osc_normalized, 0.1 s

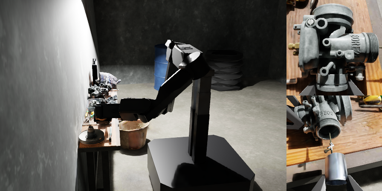R 498 -2 28, 84 -24 -49, -27 -96 1, 22. L 618 30 29, -7 -71 -71, -99 10 0, 32. Base. Camera 620 1688 796, -14 -93 -34, -99 15 0

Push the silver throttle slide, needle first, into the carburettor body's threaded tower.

[0.015, -0.002, -0.010, -0.025, 0.013, -0.014, 1.00, 0.000, 0.000, 0.000, 0.000, 0.000, 0.000, 1.00, 0.000, 0.000, 0.000]
